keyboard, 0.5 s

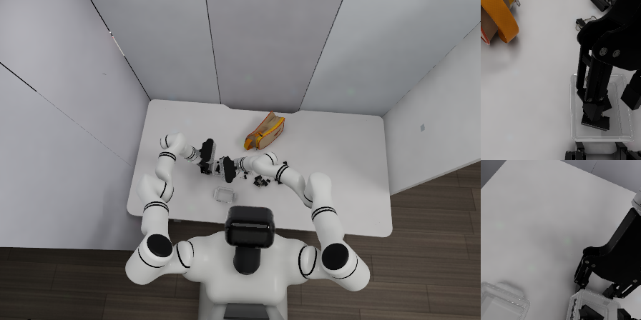R -95 1212 371, -55 81 19, -13 -31 94, 39. L -146 1259 385, 33 94 -2, -12 2 -99, 39. Camera 1276, 0 95 32, 100 0 0

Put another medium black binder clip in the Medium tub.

R> d1 r1 w1 L> x39
